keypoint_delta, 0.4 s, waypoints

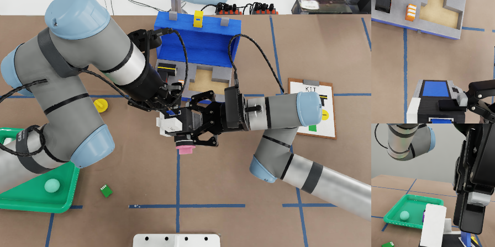R -15 583 221, -94 33 2, -3 -15 99, 61. L -37 542 237, 40 91 -8, 91 -40 -1, 26. Camera 821, 0 94 35, 100 0 0

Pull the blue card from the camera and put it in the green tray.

R501500502500499540499502458 L431479482467514501513492500
